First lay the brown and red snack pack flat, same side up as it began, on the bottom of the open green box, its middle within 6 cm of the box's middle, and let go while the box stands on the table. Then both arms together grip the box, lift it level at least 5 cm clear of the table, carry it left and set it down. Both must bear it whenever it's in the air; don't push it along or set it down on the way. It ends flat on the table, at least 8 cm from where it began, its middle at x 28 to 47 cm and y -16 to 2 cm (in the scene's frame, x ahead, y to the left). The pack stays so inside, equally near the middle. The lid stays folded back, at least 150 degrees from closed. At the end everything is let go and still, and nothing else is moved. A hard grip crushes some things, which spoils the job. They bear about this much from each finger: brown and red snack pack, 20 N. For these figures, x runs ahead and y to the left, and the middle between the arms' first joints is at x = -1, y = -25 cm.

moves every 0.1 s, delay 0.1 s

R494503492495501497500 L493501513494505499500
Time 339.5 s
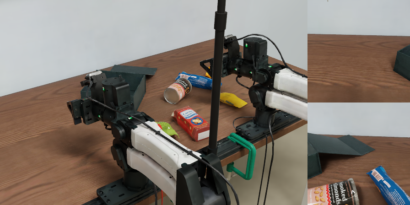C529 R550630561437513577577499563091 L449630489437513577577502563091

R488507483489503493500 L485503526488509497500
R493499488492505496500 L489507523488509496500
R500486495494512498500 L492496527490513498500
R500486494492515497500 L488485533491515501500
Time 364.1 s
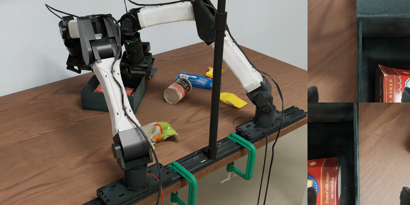C529 R487649562511591540597498477059 L440650575511582556598501478060

R504525504499500497478 L503526503497499499478
R505527506499500497490 L503524505498500500490
R505528507499500497500 L503523506
R507525506499500495500 L503519504
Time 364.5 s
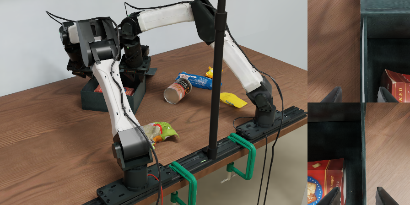C529 R486653563509591540597501477029 L439655577512582556598501478030

R507524505499500495500 L503516503
R506525505499500495500 L502514504
R506528506498500495500 L503515504
R507529506498500495500 L503516503
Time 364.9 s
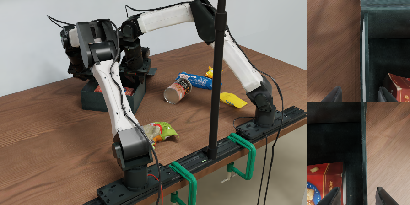C529 R486654564508591541597502476029 L440659578512582556598501478030

R508531506498499494500 L503515503
R509533504498499493500 L502515503
R508531503498499493500 L502514502
R508529503498499493500 L502512501
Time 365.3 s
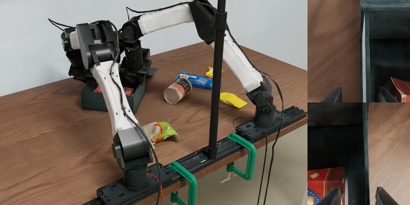C529 R485656565507591541597503476029 L440661579512582556598500478030

R508528503498499493500 L502509501
R508528503498499493500 L502507501
R509528502498499493500 L502507501
R509528502498499493500 L502507500
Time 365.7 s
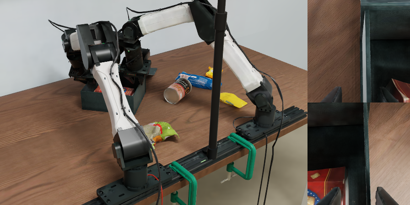C529 R485656565507591541597503476029 L440662579512582556598501478030

R508524502498499493500 L500506499
R504514501499499496500 L499503499
R501504501
hold
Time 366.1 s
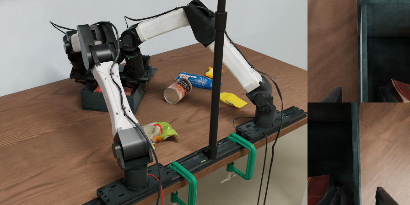C529 R488663566513591539597497476029 L441664579512583555598501478030

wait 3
R500498500
hold
R499498500
R499498500
R499498500
R499498500
R499498500500500500471 L500499501500500500470
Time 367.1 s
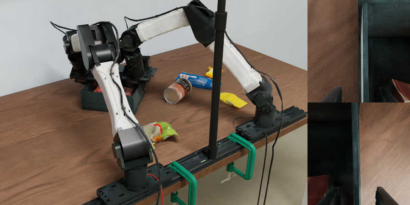C529 R488663566513591539597496477029 L440664579511583555598501478030

R499498500500500500471 L500499501500500500470
R499498500500500500492 L500499501501499500492
R500498501 L498499500
R499498501 L498500499
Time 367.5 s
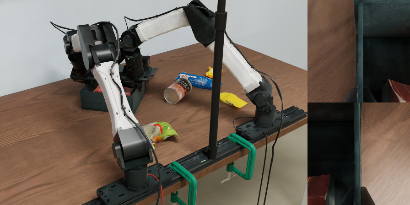C529 R487663566512591539597497477003 L441664579512583555598500478003

R500498501
R494492503501500503497 L497492503502500502498
R487485505502500506497 L494484507504500503498
R489470503502500506497 L495469507505500503498
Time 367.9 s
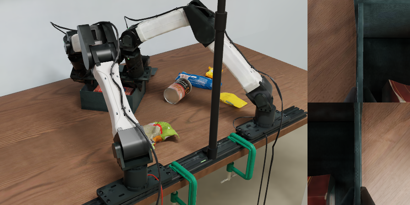C529 R487663566512591539597497477003 L441664579512583555598500479003

R490456502502500506497 L495455507505500503498
R496446500501501504497 L498442501503500503498
R500440498502501503497 L499433496501500503498
R497452500503501505497 L497442498503500505498
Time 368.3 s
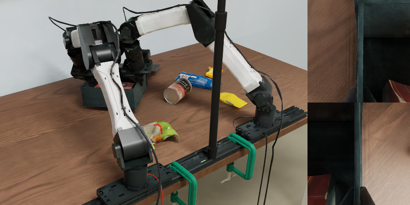C529 R489655564516592536597492478003 L443659578516584552598495479003

R494466504506501506497 L494452504506500507498
R494475506506501506497 L494461505506500507498
R494476506506501506497 L494463505506500506498
R494477505506501506497 L494463505506500506498
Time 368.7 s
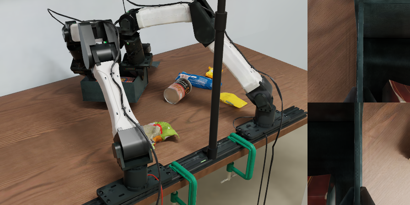C529 R489651564516592534597491478003 L443655577516585551598494479003

R494478505506501506497 L494464505506500506498
R496480505506501505497 L495467504506500506498
R498484505505501504497 L496473503505500505498
R499490503503501502497 L497483502503501503498
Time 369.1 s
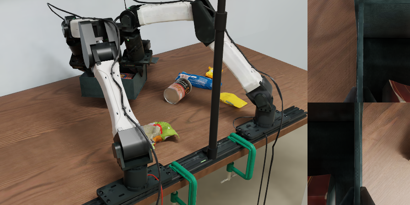C529 R488646564513592537597495478003 L442649578514584553598497479003

R500498502 L499494502
R501504500
R502505499 L501505499
R502505499 L501505499
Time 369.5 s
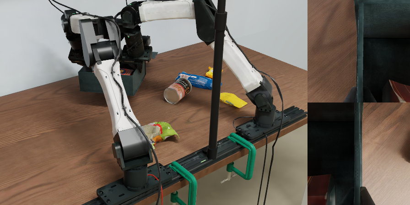C529 R488644565511591540598497478003 L441645578512582555598500479003

R502505499 L501505499
R502505499 L501505499
R502505499 L501504499
R502505499 L501504499
R502505499 L501504499
R501505500 L500504499
R502504500 L501504500
R501504500 L501504500
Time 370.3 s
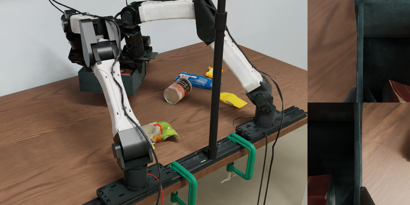C529 R488644565511591539597497478003 L441645578512583555598500479003

R501504500 L500504500
R501504501 L500504500
R496504496500499499497 L495503492500498500498
R492504491500497499497 L489504484500496500498
R484503484500494500497 L483503472500494500498
R477500480500491501497 L477498464500492500498
R479497485501492501497 L479493471500493501498
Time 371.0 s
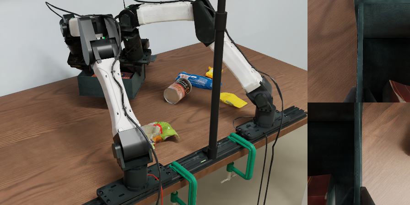C529 R487646562513591538598495479003 L441648575512583555598499480003

R477495486501492502497 L478491470501492501498
R475495484502491501497 L478493467501491501498
R477496486501491501497 L480494470501492500498
R476500486501491502497 L479498469501492500498
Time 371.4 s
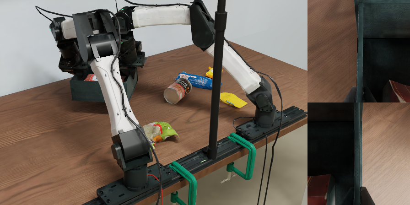C529 R480646555509592539599496486003 L433648564507583555599500488003

R476505485501490501497 L480503467501491500498
R480505487501491500497 L483503471500492499498
R484514491501493500497 L488512478500494499498
R488520496502494501497 L492518485501495500498
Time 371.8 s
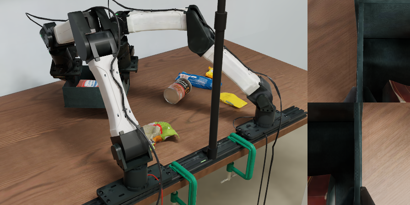C529 R475648550506592539600496493003 L427650556503583556600500494003

R490526497502494500497 L493523486501495500498
R495518496500495499497 L498518487499496499498
R498514498500496499497 L501514491499497498498
R498515501501497499497 L501514494
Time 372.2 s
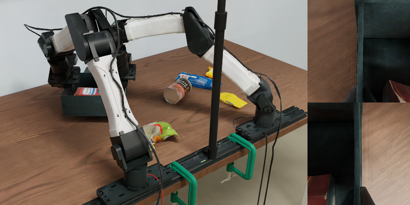C529 R473655549504592540600498495003 L425656554500583556600502497003

R499516501501497498497 L501516495
R501514501501497498497 L503517495500498497498
R501514501501497498497 L503517496500498497498
R502514500500497497497 L504518496499499496498
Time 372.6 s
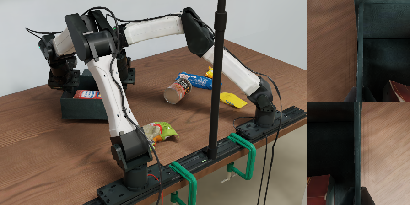C529 R472659549503591540600499495003 L424658553497582557600504498003

R502512500500497497497 L504518496499499495498
R502514501500497497497 L504519496499499495498
R502514501500497497497 L505520496500499495498
R503512501500497497497 L505518496500499495498
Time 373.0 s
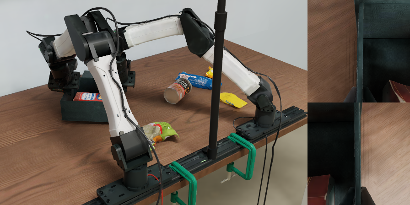C529 R472661549502591540600499495003 L424660553497582557600505498003

R503509501500497497497 L505515496499498495498
R502507501500497497497 L504513496499499495498
R502506501500497497497 L504512496499498495498
R502506501500497497497 L504512496499498495498
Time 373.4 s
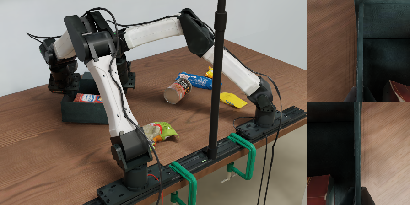C529 R472662549503591540600499495003 L424661553497582557600505498003

R502506501500497497497 L504512496499499495498
R502506501500497497497 L504512496499499495498
R501505501500497498497 L503510497500499496498
R500503501 L502507497500499497498
L501504498
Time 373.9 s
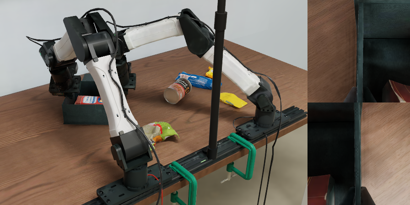C529 R473663549504591540600497497003 L425664553499583556600502499003

hold
hold
hold
hold
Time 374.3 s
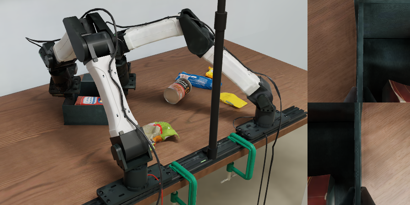C529 R473663549504591540600497498003 L425664552499583556600501499003

hold
R500501500500500500526 L502501500500500500527
R500501500500500500526 L502501500500500500527
R500501498499501500516 L501500500500500500517
R499502493 L500498502
R499502492 L499498502
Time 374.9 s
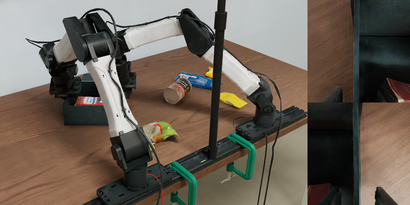C529 R473663551504590542600497498028 L425665552500583556600500499029

R498500493 L499498501
R492490492499500504500 L496488504503500502500
R486482491499500507500 L492477506505500504500
R485465488499501507500 L493462500505500504500
